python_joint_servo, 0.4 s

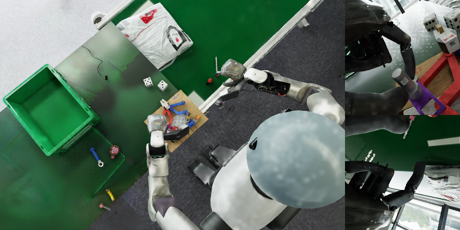R joints -6 -38 23 -116 47 25 19, 360 -257 153, 24 15 -96, 95 17 26, 40, tips 94 95 105, 39 150 136, 15 103 70, -4 109 76, -20 105 68. L joints -31 11 -42 -86 -69 -40 -4, 391 95 94, 2 0 -100, -80 60 -2, 13, tips 91 -111 95, 40 -132 129, 15 -102 70, -3 -112 70, -17 -107 70. Camera 246 168 1236, 14 -12 -98, -68 -73 -1
right.servo_j([-0.111, -0.666, 0.397, -2.024, 0.825, 0.438, 0.325])
right.gripper.move(0.040)
right.move_thumb(0.094, 0.095, 0.105)
right.move_index(0.039, 0.150, 0.136)
right.move_middle(0.015, 0.103, 0.070)
right.move_ring(-0.004, 0.109, 0.076)
right.move_little(-0.020, 0.105, 0.068)
left.servo_j([-0.542, 0.200, -0.737, -1.493, -1.203, -0.702, -0.063])
left.gripper.move(0.013)
left.move_thumb(0.091, -0.111, 0.095)
left.move_index(0.040, -0.132, 0.129)
left.move_middle(0.015, -0.102, 0.070)
left.move_ring(-0.003, -0.112, 0.070)
left.move_little(-0.017, -0.107, 0.070)

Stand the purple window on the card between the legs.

right.servo_j([0.002, -0.707, 0.250, -1.976, 0.746, 0.399, 0.291])
right.gripper.move(0.059)
right.move_thumb(0.095, 0.092, 0.104)
right.move_index(0.039, 0.157, 0.136)
left.servo_j([-0.630, 0.168, -0.829, -1.386, -1.221, -0.636, -0.187])
left.gripper.move(0.000)
left.move_middle(0.015, -0.101, 0.070)
